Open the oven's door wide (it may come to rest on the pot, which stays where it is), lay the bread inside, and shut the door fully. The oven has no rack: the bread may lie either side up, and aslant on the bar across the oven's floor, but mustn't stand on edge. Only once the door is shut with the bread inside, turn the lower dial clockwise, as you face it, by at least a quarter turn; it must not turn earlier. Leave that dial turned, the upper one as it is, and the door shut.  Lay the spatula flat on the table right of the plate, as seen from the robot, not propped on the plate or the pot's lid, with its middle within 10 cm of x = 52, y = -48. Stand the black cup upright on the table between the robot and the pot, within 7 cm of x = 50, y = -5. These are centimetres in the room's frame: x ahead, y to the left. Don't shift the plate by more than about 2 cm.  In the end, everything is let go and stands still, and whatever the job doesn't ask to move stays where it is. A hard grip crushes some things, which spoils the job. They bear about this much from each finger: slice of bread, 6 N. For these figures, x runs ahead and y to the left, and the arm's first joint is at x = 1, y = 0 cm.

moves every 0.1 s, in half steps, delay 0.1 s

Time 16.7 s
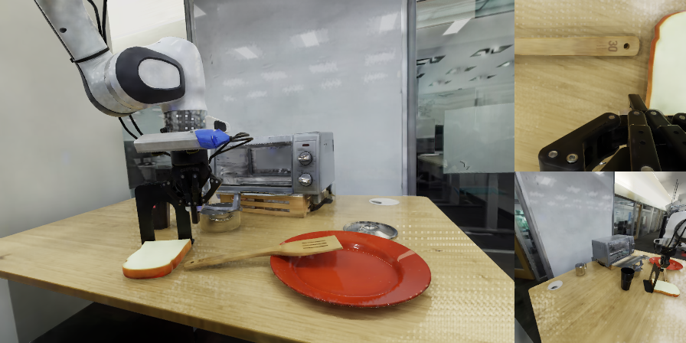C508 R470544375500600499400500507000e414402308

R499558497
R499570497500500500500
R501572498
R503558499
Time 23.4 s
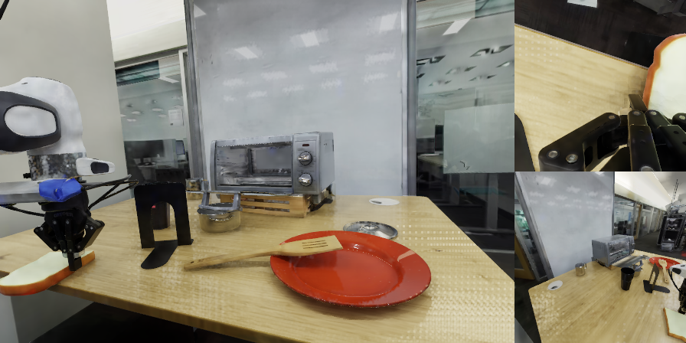C508 R411559364499600498400500507000e397398305

R502398496505498489514
R490384502507496479512
R479384504506494470525
R476388501508494462515
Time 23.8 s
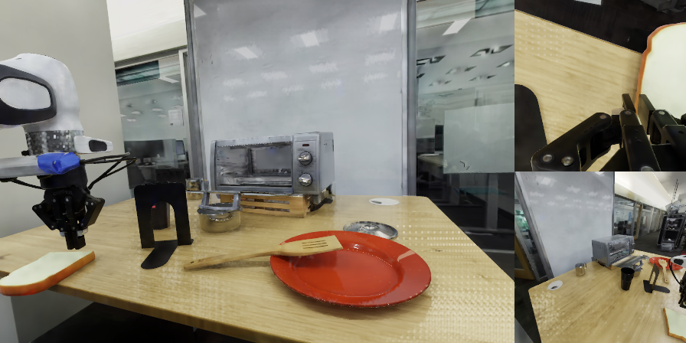C508 R410546367505600499400505504014e389395292

R478392499507494457530
R480396500508496456520
R487406499507496459526
R491416501507498464520
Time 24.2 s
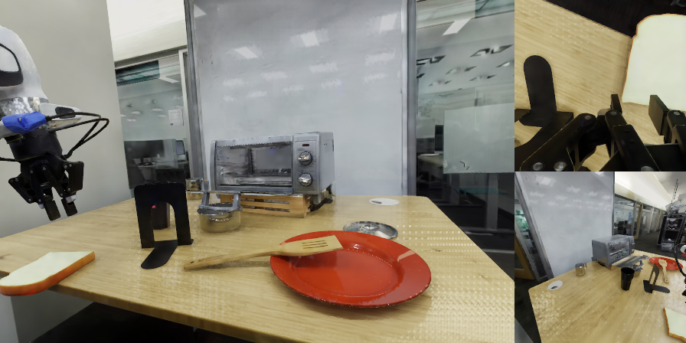C508 R405531369524597502403524500043e377395277

R499442502505500474511
R503466499504500485500
R505486498501500492500
R503496497
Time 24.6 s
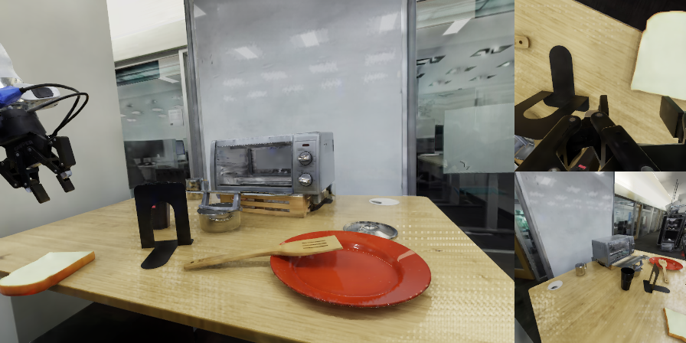C508 R404524370533594504406533499054e371397269

R503500497
hold
hold
hold
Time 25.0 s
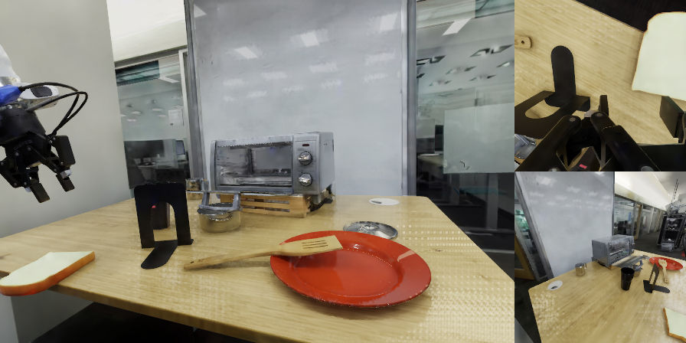C508 R404524370533594504406533499054e371397269

R505498498
R505498498
R504498500
hold
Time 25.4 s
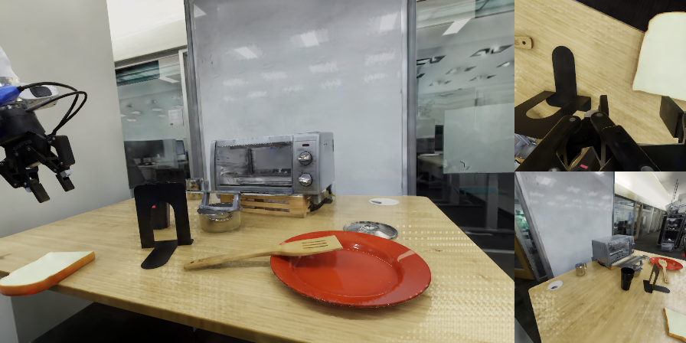C508 R404524370534594504406534500054e370397269

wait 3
R495504496e502500501
R486512492496500500500e509496508
R470522485489500500500e522492520
R449536476482502497500e538486538
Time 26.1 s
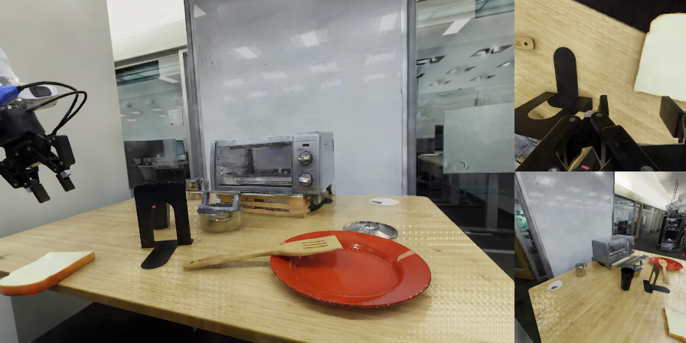C508 R405524368535593502407535499054e371397269

R428550469476502496500e554482562
R415560466471500492500e565480591
R412566462468500488500e569482619
R417570460467500481500e565488643
